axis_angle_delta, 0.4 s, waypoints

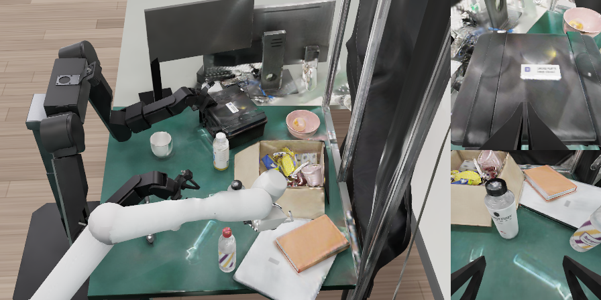R 437 -259 189, 85 0 -53, 1 -100 0, 90. L 518 282 158, 71 37 -60, 47 -88 2, 4. Camera 484 -1545 1769, 3 69 -72, 100 -4 0

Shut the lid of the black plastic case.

right position: -0.1 -0.1 0.0; rotation: -0.14 0.87 -0.48 0.7; gripper: 9.0
left position: -0.8 0.0 -2.2; rotation: 0.75 0.62 -0.23 1.2; gripper: 0.6
